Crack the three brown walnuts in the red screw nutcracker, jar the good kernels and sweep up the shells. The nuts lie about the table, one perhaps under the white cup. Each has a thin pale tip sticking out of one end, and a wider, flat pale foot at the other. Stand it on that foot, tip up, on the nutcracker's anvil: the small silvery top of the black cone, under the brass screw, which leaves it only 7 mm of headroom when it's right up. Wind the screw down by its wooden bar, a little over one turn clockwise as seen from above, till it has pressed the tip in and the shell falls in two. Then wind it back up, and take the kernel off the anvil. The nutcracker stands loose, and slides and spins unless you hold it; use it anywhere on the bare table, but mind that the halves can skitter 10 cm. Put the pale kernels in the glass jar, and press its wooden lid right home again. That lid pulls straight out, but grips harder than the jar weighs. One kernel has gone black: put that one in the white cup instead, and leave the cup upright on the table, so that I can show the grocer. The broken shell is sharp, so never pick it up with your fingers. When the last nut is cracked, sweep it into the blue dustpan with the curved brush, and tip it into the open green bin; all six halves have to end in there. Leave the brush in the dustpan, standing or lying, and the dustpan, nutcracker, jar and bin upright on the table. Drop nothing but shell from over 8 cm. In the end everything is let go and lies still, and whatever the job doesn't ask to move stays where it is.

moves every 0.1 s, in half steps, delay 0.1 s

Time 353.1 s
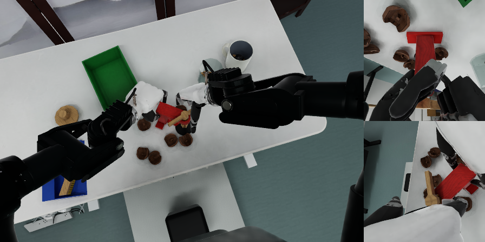C575 R495666300472581448464541584090e565571278 L479678311546587483539498592037e424588248

R475500441 L506502496
R495500439e481472487 L506502496
R510498440e489466484 L506502496
R525492449 L506502496
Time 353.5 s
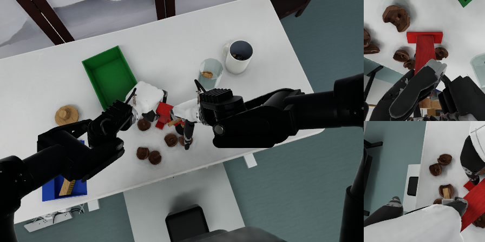C575 R493666289472580448464542583090e562569277 L479678311546587483539498592037e424588248

R541494459 L506502496
R556494479 L506502496
R558494492e539474479 L506502496
R554492514e538478481 L506502496
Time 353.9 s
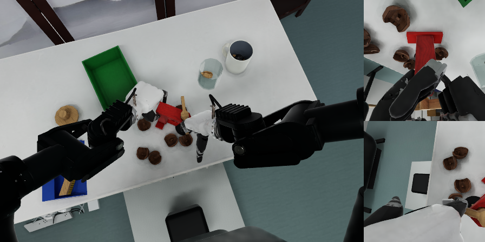C575 R503666282473580447463542583090e568564274 L479678311546587483539498592037e424588248

R547488529 L506502496
R537492546 L506502496
R530494556 L506502496
R511494563 L506502496
